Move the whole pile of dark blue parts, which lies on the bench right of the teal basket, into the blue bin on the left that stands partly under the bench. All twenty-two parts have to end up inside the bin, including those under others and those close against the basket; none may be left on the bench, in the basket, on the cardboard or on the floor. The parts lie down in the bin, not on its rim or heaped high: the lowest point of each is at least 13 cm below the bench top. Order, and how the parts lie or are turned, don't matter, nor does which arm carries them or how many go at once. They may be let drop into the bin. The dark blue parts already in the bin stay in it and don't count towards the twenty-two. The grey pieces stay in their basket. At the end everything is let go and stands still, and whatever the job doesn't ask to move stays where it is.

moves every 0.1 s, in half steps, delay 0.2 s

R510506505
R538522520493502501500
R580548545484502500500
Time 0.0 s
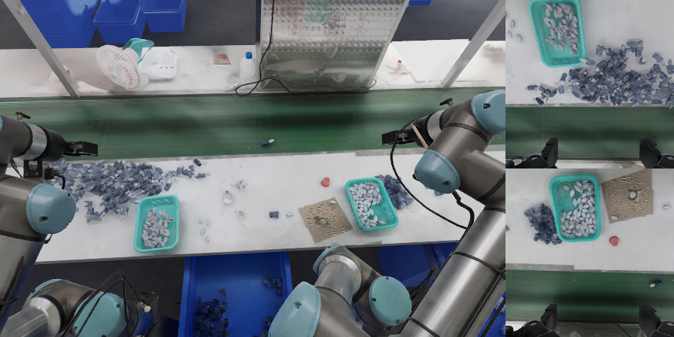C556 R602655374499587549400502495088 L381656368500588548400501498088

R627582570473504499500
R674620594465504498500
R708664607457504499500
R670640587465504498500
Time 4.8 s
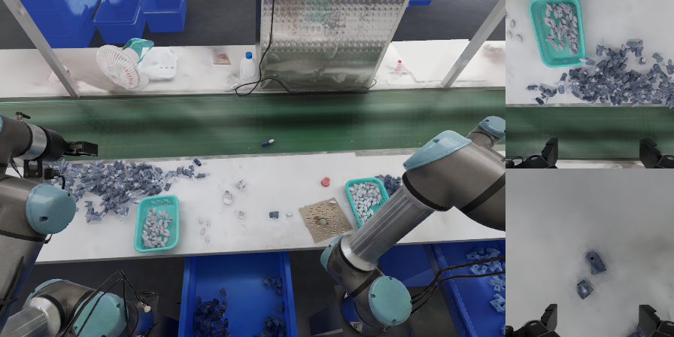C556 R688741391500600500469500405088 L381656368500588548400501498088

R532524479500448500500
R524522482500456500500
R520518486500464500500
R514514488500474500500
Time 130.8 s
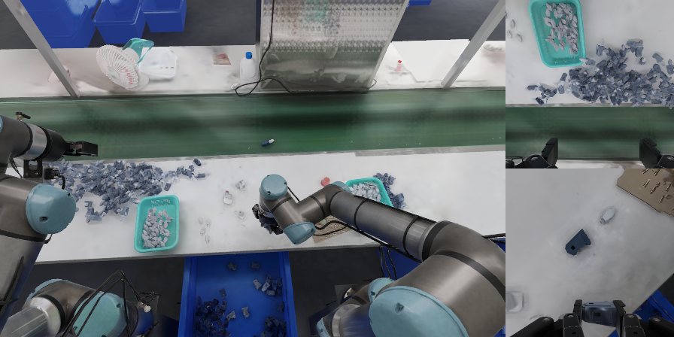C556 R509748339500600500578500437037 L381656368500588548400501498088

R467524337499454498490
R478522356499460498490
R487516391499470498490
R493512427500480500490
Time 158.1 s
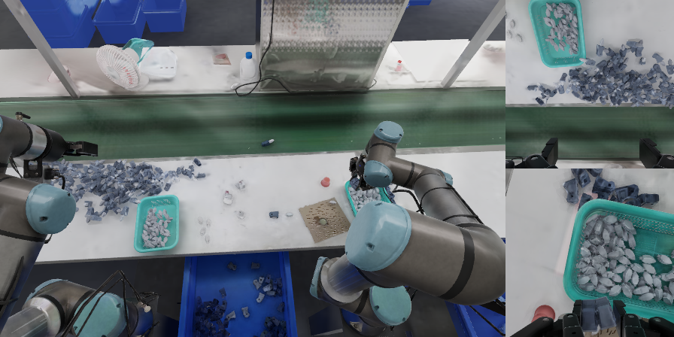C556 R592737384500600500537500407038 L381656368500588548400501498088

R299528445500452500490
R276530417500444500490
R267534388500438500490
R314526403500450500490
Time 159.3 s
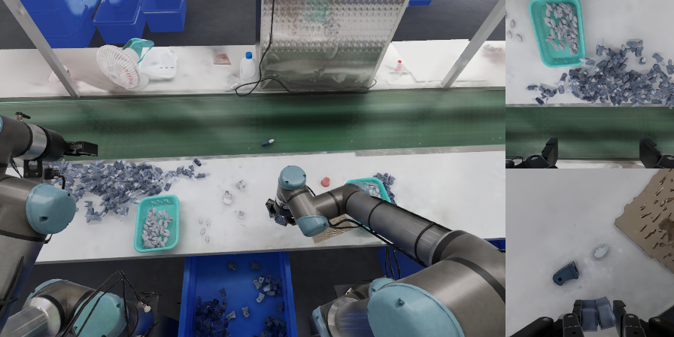C556 R521747347500600500588500452038 L381656368500588548400501498088

R407526306500446500490
R432522330500454500490
R452518360500462500490
R469514398500472500490
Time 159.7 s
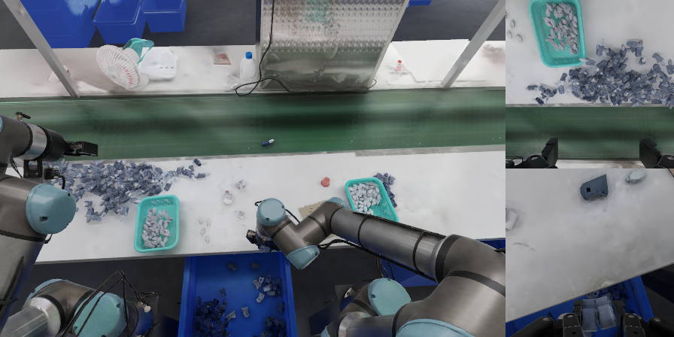C556 R507750323500600500597500474038 L381656368500588548400501498088

R483508433500482500490
R491506461500490500490
R495504478
R498502488
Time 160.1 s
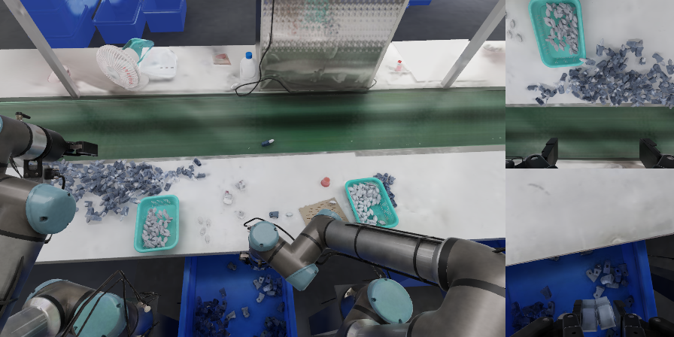C556 R504752312500600500599500485038 L381656368500588548400501498088

R499502493
R502502496
hold
hold
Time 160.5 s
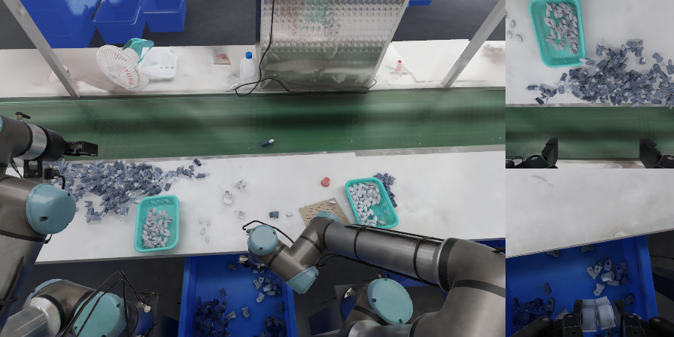C556 R503752311500600500599500486038 L381656368500588548400501498088

hold
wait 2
R498494501500500500535
R498488501500500500535
R498488501500500500535
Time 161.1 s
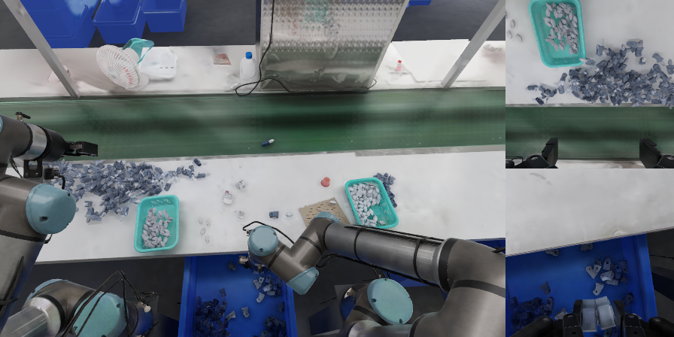C556 R504752310500600500599500486038 L381656368500588548400501498088

R498490501500500500535
R498492501500500500526
R498496501500500500511
hold
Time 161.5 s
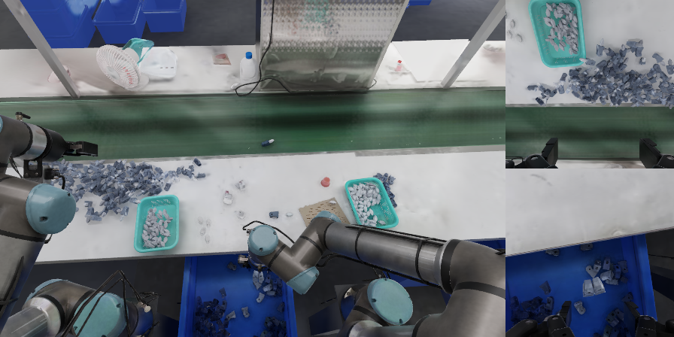C556 R504751310500600500599500486073 L381656368500588548400501498088

hold
hold
R500500503500502500500
R502500512500508500500
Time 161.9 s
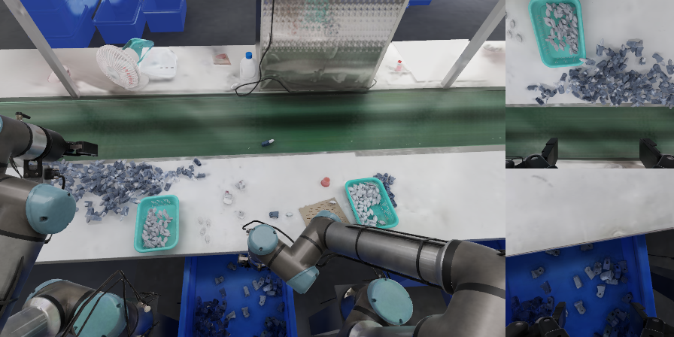C556 R503751310500600500599500486072 L381656368500588548400501498088

R502498524500518500500
R505496543500528500500
R508494562500542500500
R511492582500554500500
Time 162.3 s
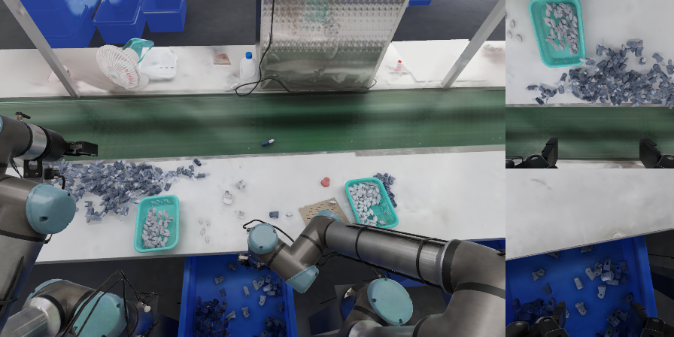C556 R503750312500600500598500482072 L381656368500588548400501498088

R517490601500566500500
R524488618500578500500
R534488633499590498500
R544486649499600498500
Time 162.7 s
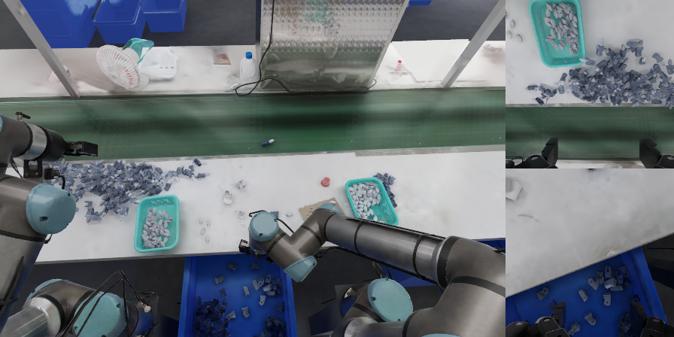C556 R505749322500600500591500459072 L381656368500588548400501498088

R557484661499608498500
R572484672500616500500
R587482681500624500500
R605482686500630500500
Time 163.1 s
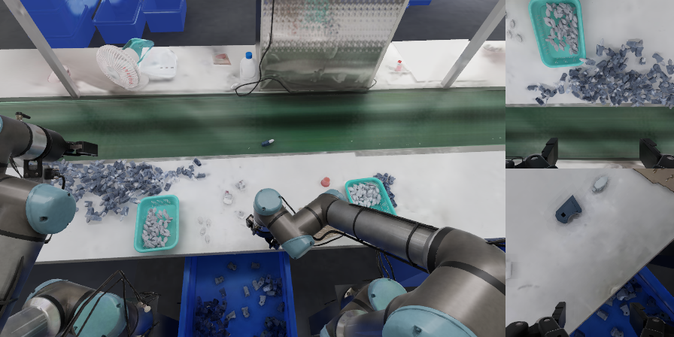C556 R510747340500600500567500426072 L381656368500588548400501498088

R623480689500636500500
R641480689500640500500
R660480687500644500500
R679480681500648500500
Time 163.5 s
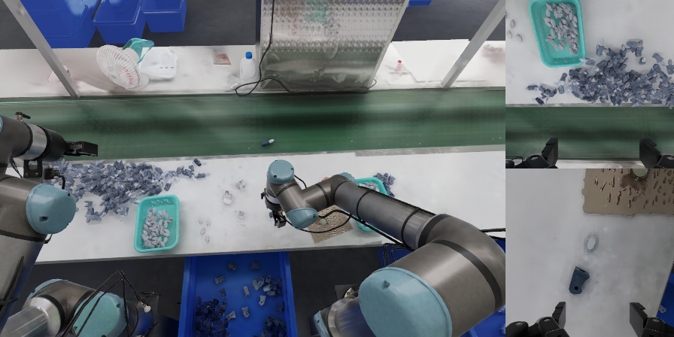C556 R522745363500600500518500402072 L381656368500588548400501498088

R695482673498650501500
R655486628498616501500
R666488619498616501500
R679486610498618501500
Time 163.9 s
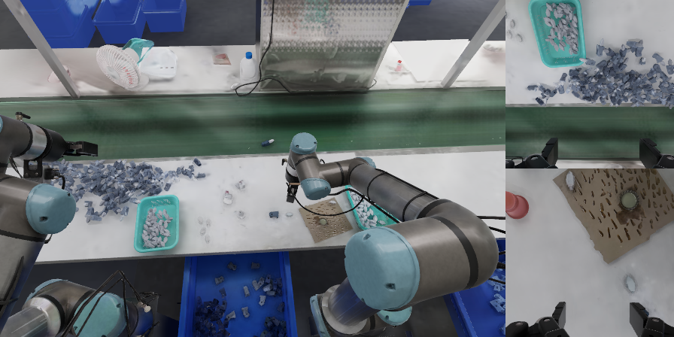C556 R543742385500600500459500409072 L381656368500588548400501498088

R706486611500628500500
R729484608500638500500
R744486597500640500500
R691490569500608500500
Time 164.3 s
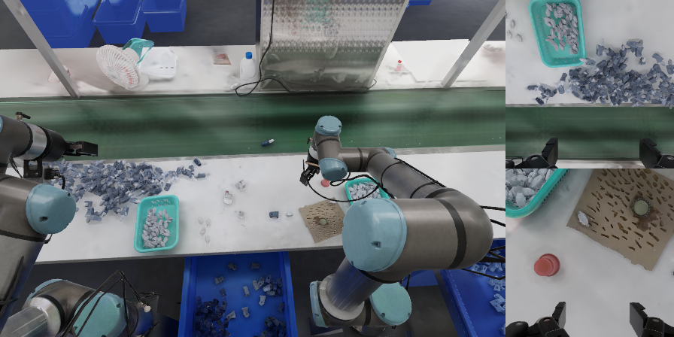C556 R564740398500600500420500439072 L381656368500588548400501498088

R695490555499606498500
R699490544498606501500
R714490537498612501500
R726490526498618501500
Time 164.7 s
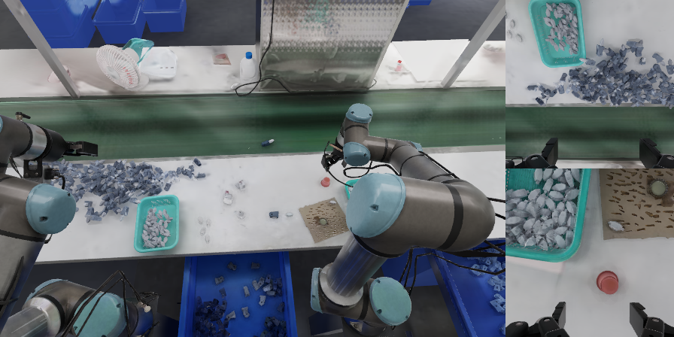C556 R589738407500600500401500484072 L381656368500588548400501498088

R727490515500616500500
R721492505500612500500
R708492495500604500500
R693494487500596500500
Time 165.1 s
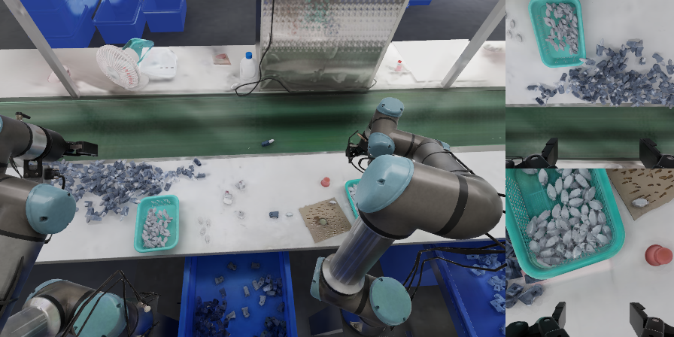C556 R616737410500600500405500532072 L381656368500588548400501498088

R673494482498586501500
R649496479498574501500
R625496478498562501500
R598498480500548500500
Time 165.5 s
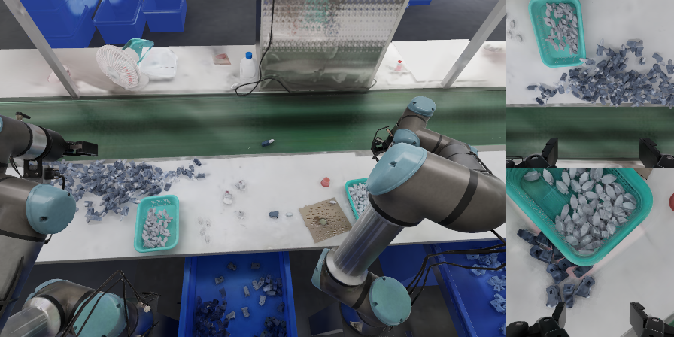C556 R638736409500600500424500565072 L381656368500588548400501498088

R571500485500536500500
R545502488500522500500
R526502494500514500500
R515502496498506501500
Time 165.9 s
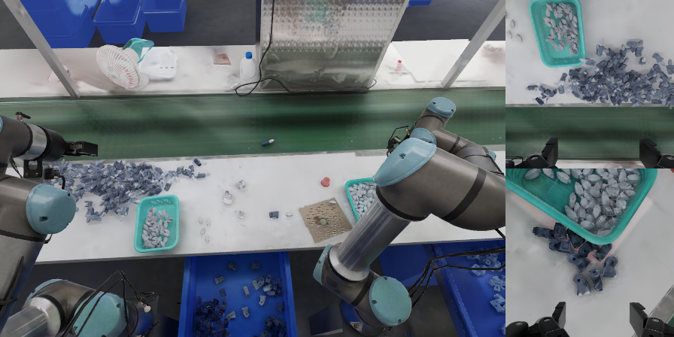C556 R649735407500600500438500579072 L381656368500588548400501498088

R507502496
R503504497
R502504499
hold
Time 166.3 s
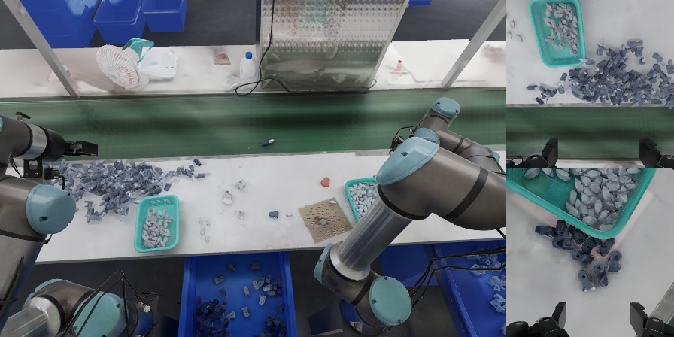C556 R651735407500600500441500580072 L381656368500588548400501498088

hold
hold
hold
hold
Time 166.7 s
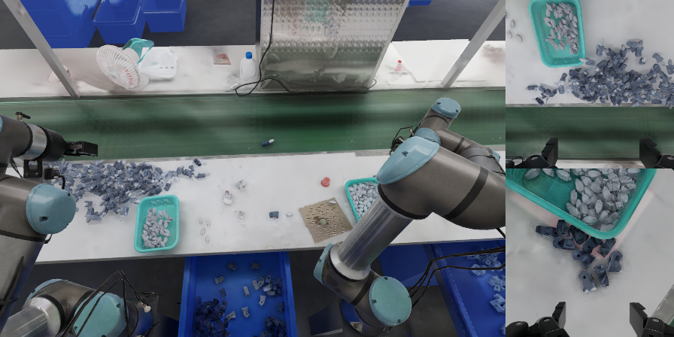C556 R651736407499600499441500580072 L381656368500588548400501498088

hold
R496508495
R494518492
R489528491
R487534488
R487540488
R488542489
R489544491500498500500
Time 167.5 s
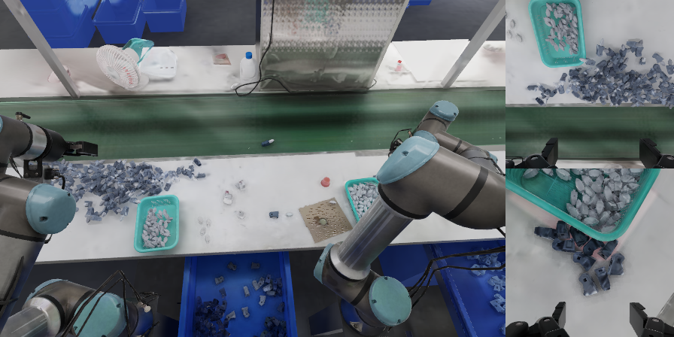C556 R650739405500600500440500580072 L381656368500588548400501498088

R491544492
R492546494
R493546495
R495546497
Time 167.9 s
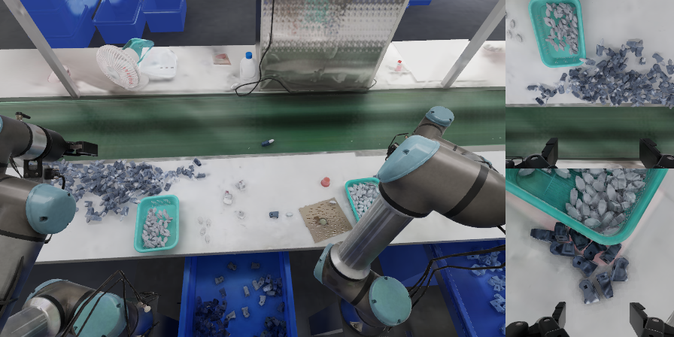C556 R649744404500600500440500580072 L381656368500588548400501498088

R496546498
R497546500
R497546500
R497546500
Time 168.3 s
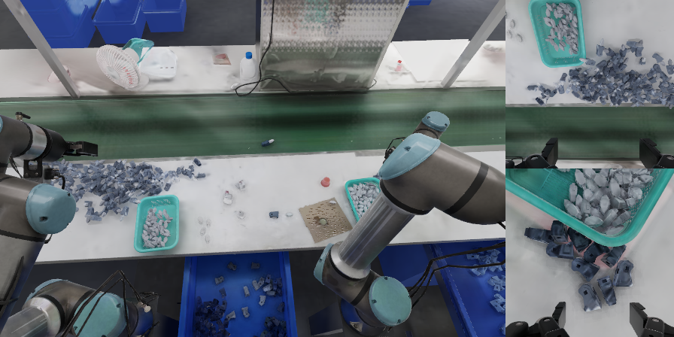C556 R649749404500600500440500580072 L381656368500588548400501498088

R497546500
R497546500
R497546500
R497540500
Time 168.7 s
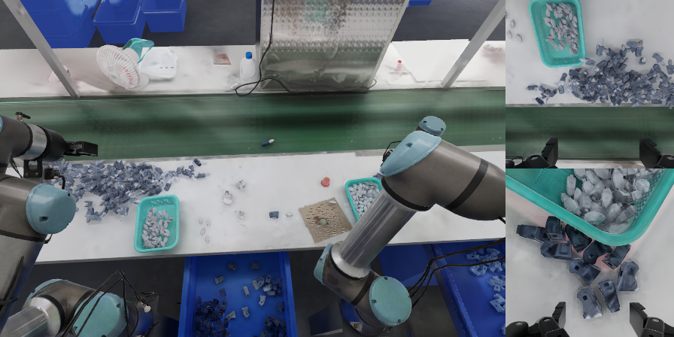C556 R649754404500600500440500580072 L381656368500588548400501498088

R497532500
R497522500500498500460
R496514498500498500460
R496508498500498500460
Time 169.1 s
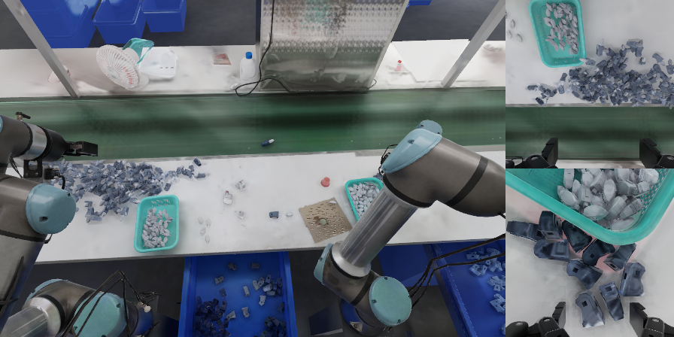C556 R649759404500600500440500580072 L381656368500588548400501498088

R496504498
R497504500500500500460
R497502500500500500460
R497502500500500500465
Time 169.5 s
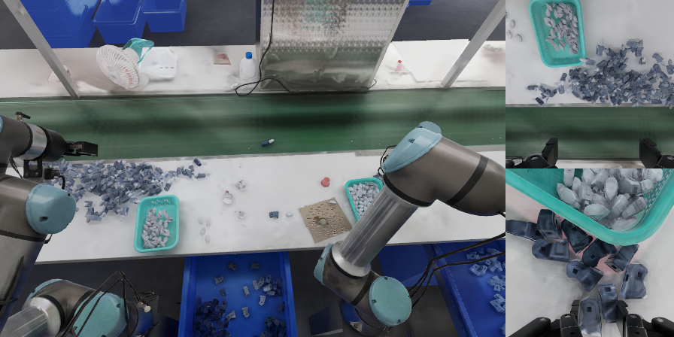C556 R649760404500600500439500580036 L381656368500588548400501498088

R497502500500500500465
R497502500500500500465
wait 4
R497454500
R497408500
R497362500
R500328503
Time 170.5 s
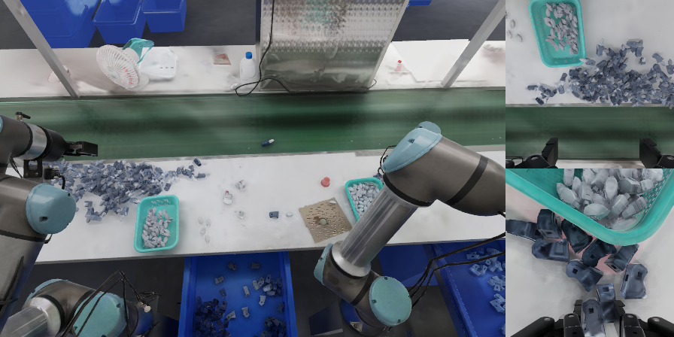C556 R649758404499600500439500579036 L381656368500588548400501498088

R498360501
R517372514
R537384529
R537414529
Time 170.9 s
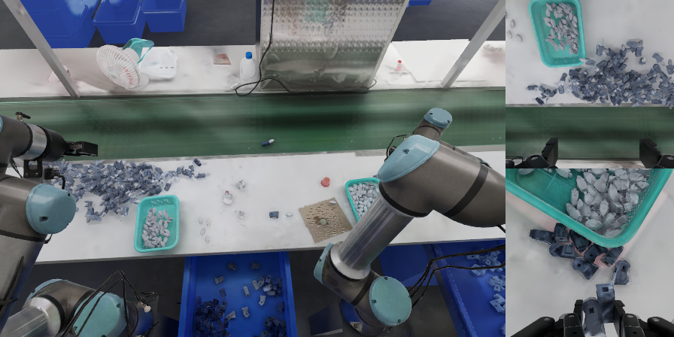C556 R649740404500600500439500579036 L381656368500588548400501498088

R532438523
R520462514
R511480507
R505490503
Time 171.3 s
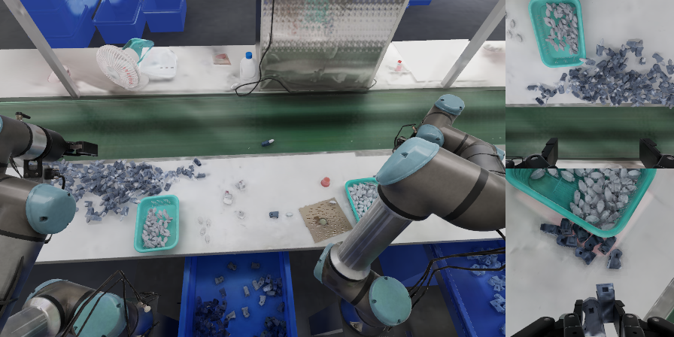C556 R653731407500600500439500579036 L381656368500588548400501498088

R501496502
hold
hold
hold
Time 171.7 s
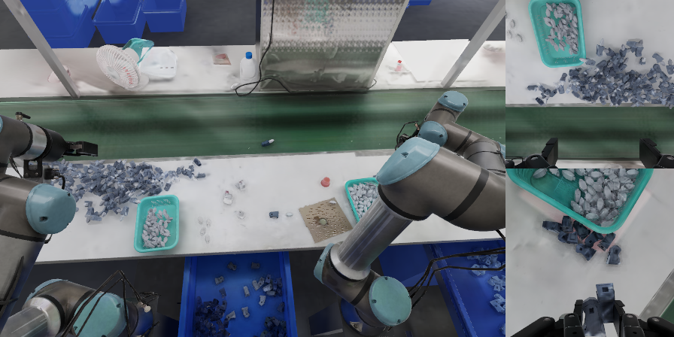C556 R654729408500600500439500579036 L381656368500588548400501498088

hold
hold
hold
hold
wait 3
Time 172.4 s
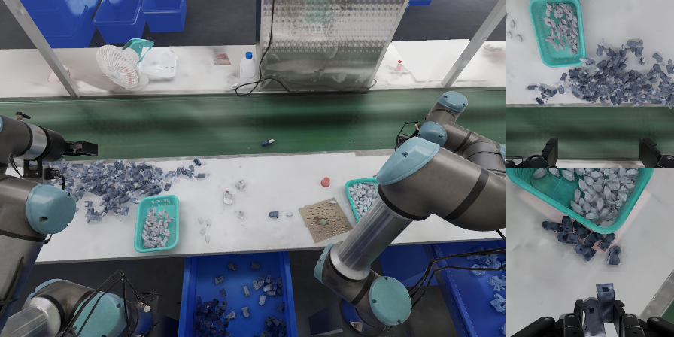C556 R653730408500600500439500580036 L381656368500588548400501498088

hold
R491500502500498500490
R465502508500490500490
R423506518500478500490
R369510524500462500490
R312514528500444500490
R258520523500428500490
R299516515500440500490
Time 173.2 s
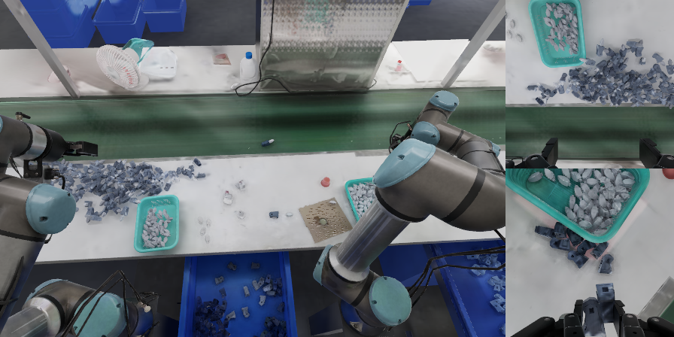C556 R643731410500600500431500573036 L381656368500588548400501498088

R264520503500430500490
R232524483500420500490
R280520481500434500490
R241524457502420499490
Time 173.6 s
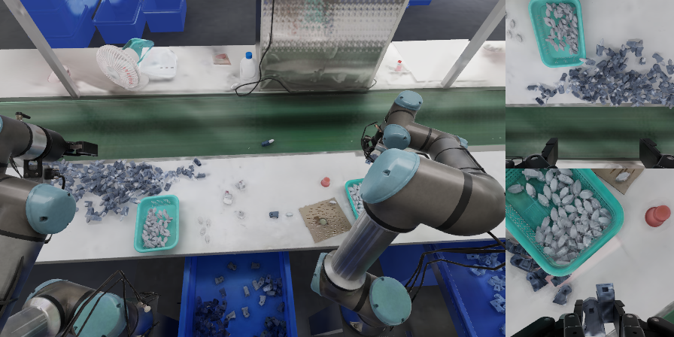C556 R615733412500600500414500550036 L381656368500588548400501498088

R213528426502408499490
R266524433502424499490
R236528398500410500490
R308520418500434500490
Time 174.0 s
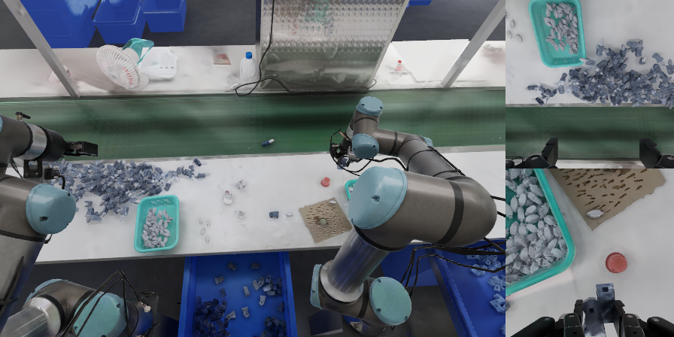C556 R583736407500600500402500518036 L381656368500588548400501498088

R277526382500418500490
R255530343500404500490
R302526364500420500490
R288530326500408500490
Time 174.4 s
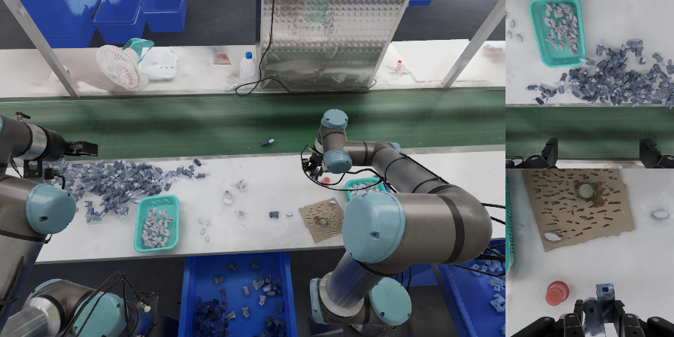C556 R556739395500600500401500486036 L381656368500588548400501498088

R350522365500432500490
R337528329500420500490
R336532293500408500490
R370526327500424500490
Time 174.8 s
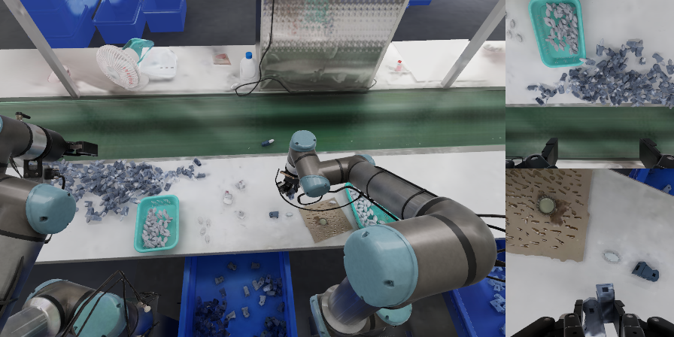C556 R533742376500600500412500453036 L381656368500588548400501498088

R372528299500416500490
R388530283500412500490
R399532266500406500490
R426526313500426500490
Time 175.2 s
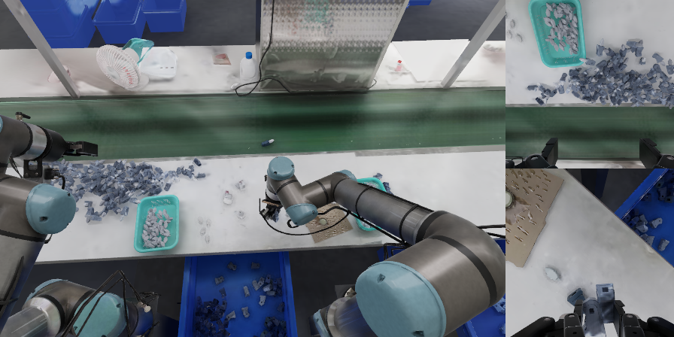C556 R515746353500600500433500426036 L381656368500588548400501498088

R443526315500428500490
R459524328500432500490
R470522337500436500490
R479520358500444500490
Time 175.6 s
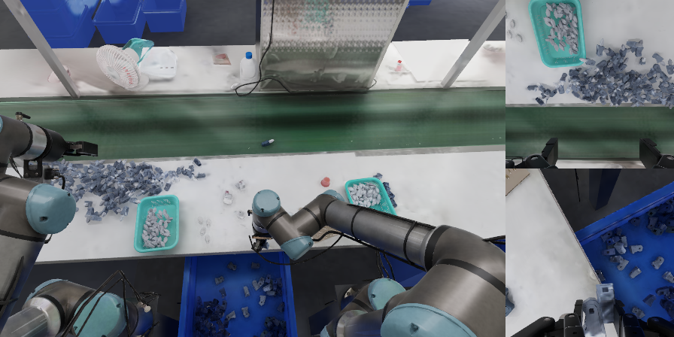C556 R506749329500600500461500408036 L381656368500588548400501498088

R488516393500458500490
R495510429501472502490
R498506460501484502490
R499502480501492502490
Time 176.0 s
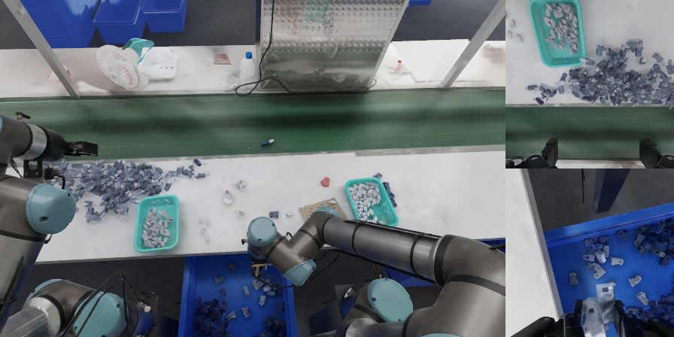C556 R504752313500600500482500402036 L381656368500588548400501498088

R499500490
R499500496
hold
hold
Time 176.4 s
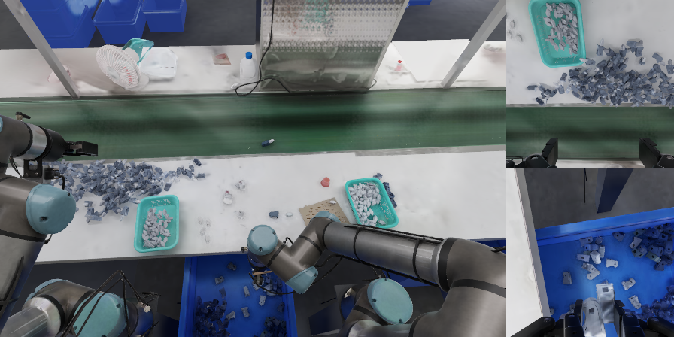C556 R503752311500600500485500401036 L381656368500588548400501498088

hold
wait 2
R501496502499500498516
R501490502499500498516
R501490502499500498516
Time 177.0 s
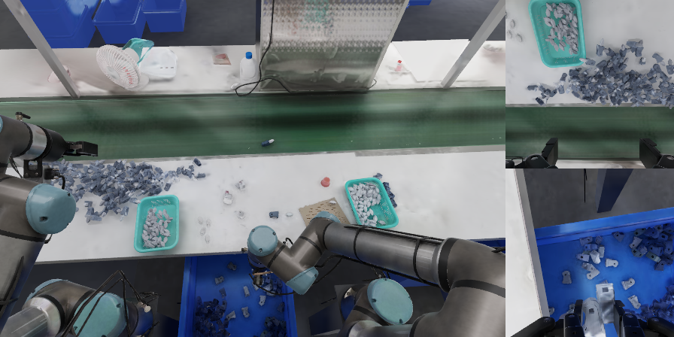C556 R503752310500600500485500401036 L381656368500588548400501498088

R500490503500500500516
R500494503500500500512
R500496503
hold
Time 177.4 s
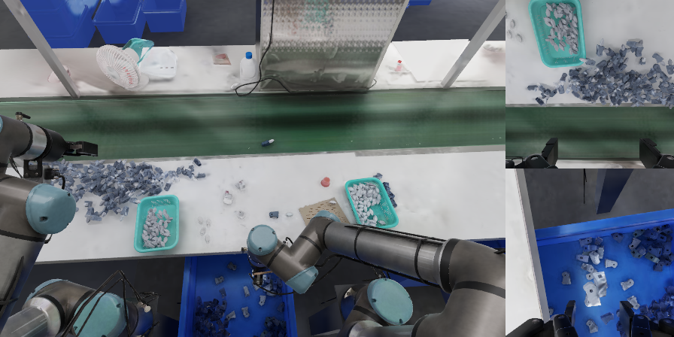C556 R504751310500600500486500401051 L381656368500588548400501498088

hold
R499498508500504500500
R500496531500512500500
R506492566500526500500
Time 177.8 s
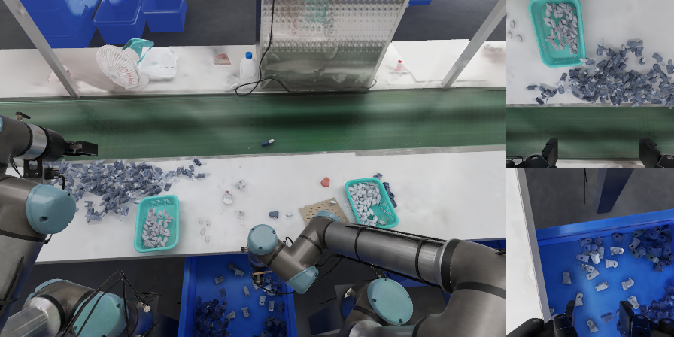C556 R504751311500600500486500401051 L381656368500588548400501498088

R513488609500544500500
R528484654500564500500
R547478698500582500500
R574474736500598500500
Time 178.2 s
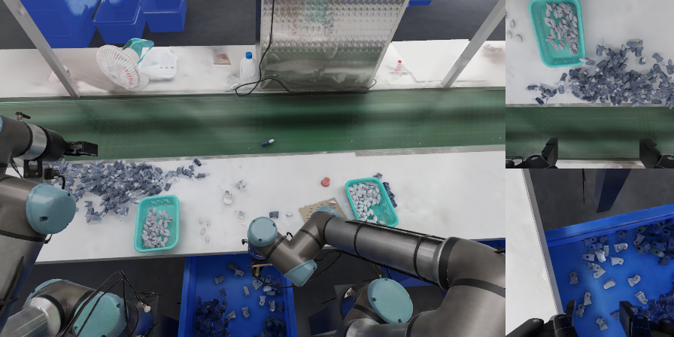C556 R504749320500600500474500404051 L381656368500588548400501498087

R566480693500580500500
R595478713500590500500
R631476730500600500500
R612482686499582498500
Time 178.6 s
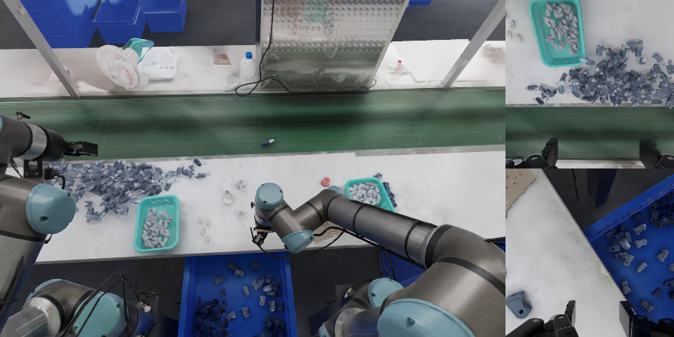C556 R511746345500600500441500419051 L381656368500588548400501498087

R654478708499596498500
R698476720499608498500
R669482676500588500500
R715478687500600500500
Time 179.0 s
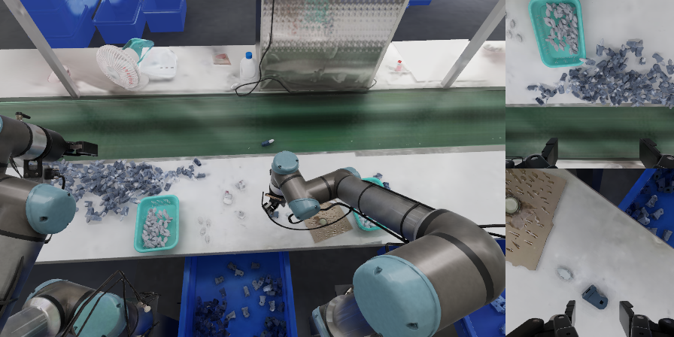C556 R527744370500600500415500448051 L381656368500588548400501498087

R666486632500574500500
R714482642500588500500
R763480642500602500500
R722486611500584500500
